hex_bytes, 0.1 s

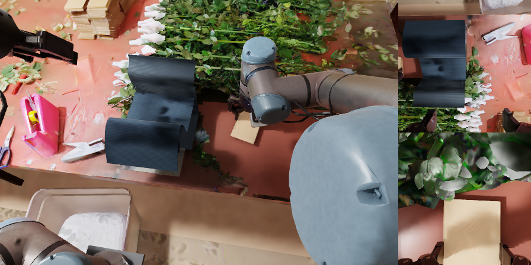R 96 736 442, 0 100 0, 92 0 -40, 75. L -307 328 356, 9 88 47, -98 0 18, 87. Camera 757, -8 87 48, 100 9 0

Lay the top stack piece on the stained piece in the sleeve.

80080080B80080080051180080080080080080000F
